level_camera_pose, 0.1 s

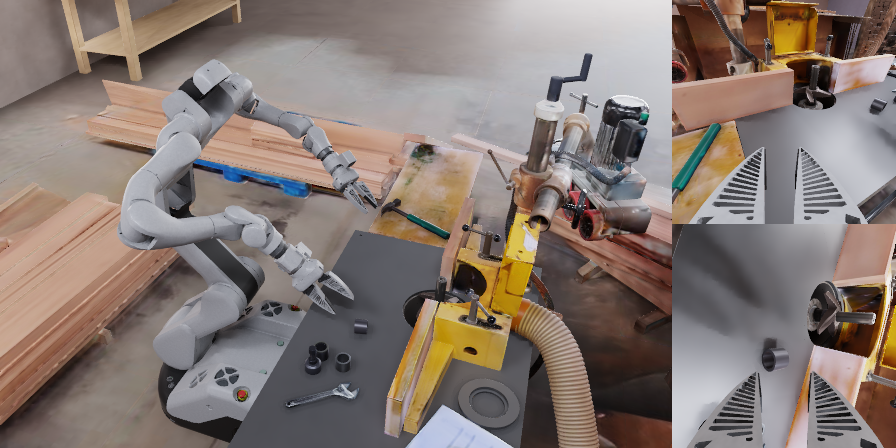R 15 1178 1312, 71 70 -12, 70 -71 4, 65. L 119 1147 1784, 60 50 -62, -72 0 -69, 41. Camera 1288, 0 56 83, 100 0 0
R504795578571570488570429504065 L530787696560550438428500431041

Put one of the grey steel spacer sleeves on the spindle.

R502797578570570489571434526065 L530787696560550438428500431042
